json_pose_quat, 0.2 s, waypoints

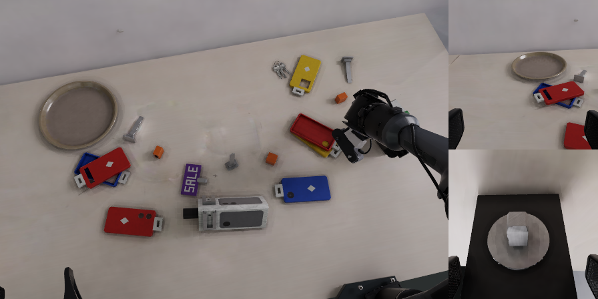R 365 -419 91, 16 -61 -78, 97 24 1, 99. L 179 316 192, 97 8 -23, 5 -99 -10, 100. Camera 116 11 764, 37 -8 -92, -21 -98 0
{"right": {"position": [0.365, -0.419, 0.091], "rotation": [0.267, 0.583, 0.741, -0.201], "gripper": 0.099}, "left": {"position": [0.179, 0.316, 0.192], "rotation": [0.058, -0.784, 0.011, -0.618], "gripper": 0.100}}

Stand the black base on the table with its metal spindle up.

{"right": {"position": [0.364, -0.423, 0.096], "rotation": [0.271, 0.582, 0.737, -0.210]}}
